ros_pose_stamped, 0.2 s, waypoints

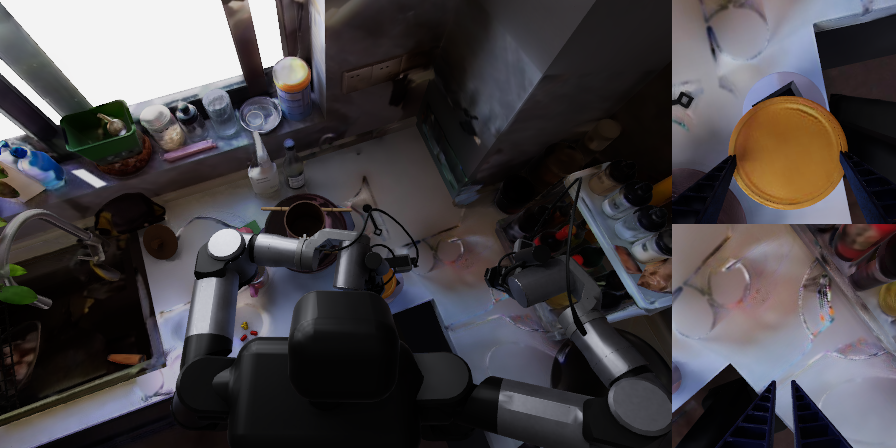R 249 -448 203, 24 -9 -97, -34 -94 0, 16. L 271 -135 153, 6 -34 -94, -99 -17 0, 93. Camera 31 -7 1263, 34 -1 -94, 0 -100 2
right_pose: {position: {x: 0.2492, y: -0.4481, z: 0.2029}, orientation: {x: 0.977, y: -0.169, z: 0.125, w: 0.024}}
right_gripper: {position: 0.0157}
left_pose: {position: {x: 0.2707, y: -0.1348, z: 0.1525}, orientation: {x: 0.754, y: -0.634, z: 0.133, w: 0.111}}
left_gripper: {position: 0.0933}

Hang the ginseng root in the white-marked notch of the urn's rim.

right_pose: {position: {x: 0.2490, y: -0.4491, z: 0.2029}, orientation: {x: 0.977, y: -0.171, z: 0.123, w: 0.023}}
right_gripper: {position: 0.0162}
left_pose: {position: {x: 0.2762, y: -0.1591, z: 0.1382}, orientation: {x: 0.755, y: -0.631, z: 0.138, w: 0.114}}
left_gripper: {position: 0.0634}
